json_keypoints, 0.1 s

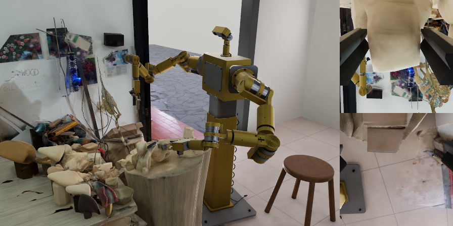R 437 -459 86, 3 1 -100, 2 -100 -1, 91. L 478 336 147, 24 -90 -36, 97 25 1, 54. Camera 939 1677 841, -32 -88 -34, -94 34 0
{"right": {"points": [433.2, -459.9, 205.8, 435.6, -403.2, 86.4, 437.4, -514.2, 85.3]}, "left": {"points": [448.9, 444.1, 191.0, 513.5, 345.5, 147.6, 441.9, 326.7, 146.9]}}

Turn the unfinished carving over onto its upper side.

{"right": {"points": [433.2, -460.1, 205.7, 435.7, -403.5, 86.3, 437.5, -514.4, 85.3]}, "left": {"points": [444.7, 458.7, 180.8, 489.2, 355.7, 135.0, 456.5, 347.2, 134.9]}}
